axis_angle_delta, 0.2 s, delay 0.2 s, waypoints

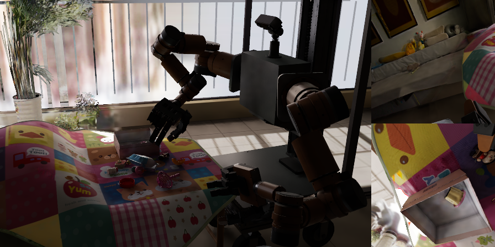R 418 -128 99, 21 -15 -97, -95 -27 -17, 73, tips -94 -69 153, -119 -144 154, -95 -163 151, -37 -90 42, -19 -109 34. L 429 512 100, 91 2 -40, 16 -94 31, 151, tips -95 46 167, -184 208 114, -159 232 111, -37 91 42, -19 109 34. Camera 942 1615 843, -32 -88 -34, -94 34 0

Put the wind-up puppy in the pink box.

right position: 0.4 0.4 -0.8; rotation: -0.54 -0.68 -0.51 0.1; gripper: 9.1; thumb: 0.0 0.4 0.3; index: -1.4 -1.6 -0.3; middle: -1.4 -1.7 -0.2; ring: 0.0 0.0 0.0; little: 0.0 0.0 0.0
left thumb: 0.0 0.0 0.0; index: 0.1 -0.1 0.1; middle: 0.0 0.0 0.0; ring: 0.0 0.0 -0.1; little: 0.0 0.0 0.0
